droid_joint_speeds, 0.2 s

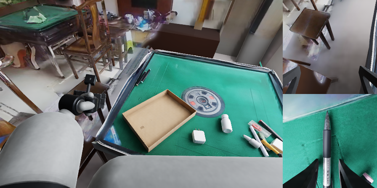R joints 5 102 -30 -99 -50 -55 -19, 190 -443 14, -28 22 -93, 59 81 2, 30. L joints 15 41 8 -131 39 55 19, 519 311 104, 74 14 -66, 1 -98 -20, 89. Torso joints 637. Base. Camera 59 57 605, 70 2 -72, 2 -100 -1

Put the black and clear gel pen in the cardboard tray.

[0.00, 0.06, -0.03, -0.06, 0.01, 0.10, -0.06, 1.00, 0.00, 0.00, 0.00, 0.00, 0.00, 0.00, 0.00, 0.01, 0.000, 0.000, 0.000, 0.00]
